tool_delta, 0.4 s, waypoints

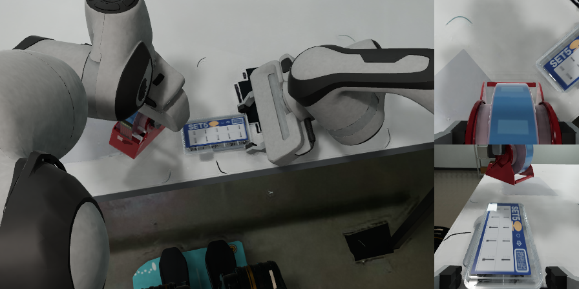R 59 888 531, -77 63 -11, -15 0 99, 77. L -139 803 514, -1 100 1, 84 2 -54, 64. Camera 905, 0 87 49, 100 0 0

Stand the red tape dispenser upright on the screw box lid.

R500500500500500500501 L554577498498499564496
